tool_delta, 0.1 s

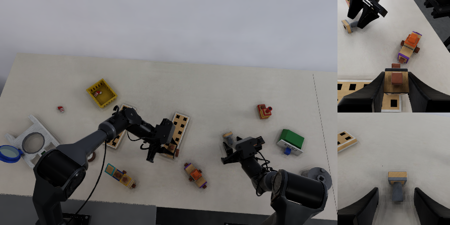R 261 937 262, -30 58 76, 93 1 36, 55. L 15 862 219, 66 70 -26, -36 0 -93, 31. Camera 966, 0 92 39, 100 0 0

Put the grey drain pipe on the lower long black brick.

R508501514500503499501 L500500500500500500469
